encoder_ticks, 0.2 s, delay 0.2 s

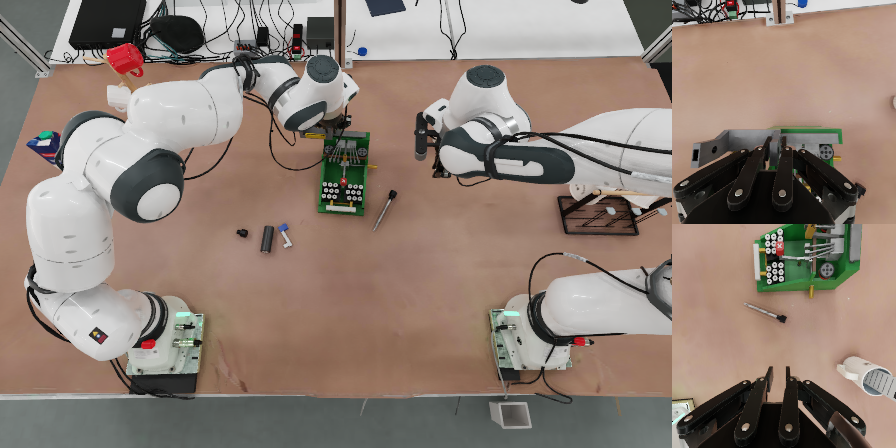R joints -2 -5 36 -138 5 133 -54, 395 -262 190, -1 0 -100, 100 -10 -1, 24. L joints -38 36 -6 -92 20 139 -51, 571 42 148, 27 -3 -96, -9 -100 1, 20. Camera -88 20 1054, 35 1 -94, 0 -100 -1
2025,1988,2454,473,2105,3565,1436,24,1610,2460,1977,1003,2275,3624,1470,20

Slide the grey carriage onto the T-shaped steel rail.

2026,1988,2454,473,2105,3565,1437,23,1613,2455,1978,993,2275,3629,1473,26
